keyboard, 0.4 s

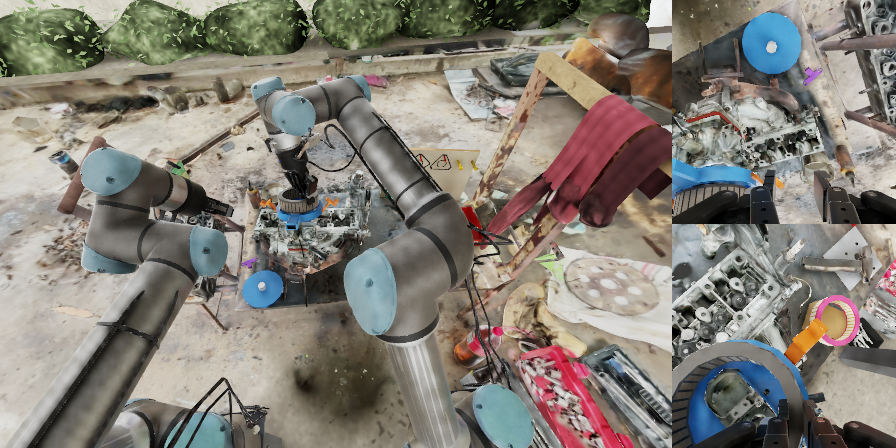R -92 598 584, 22 95 -21, 66 -30 -69, 15. L -301 547 499, 19 85 50, -94 0 35, 35. Camera 924, -1 77 63, 100 2 0

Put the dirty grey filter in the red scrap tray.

R> d4 r20 s3 x15 L> x1
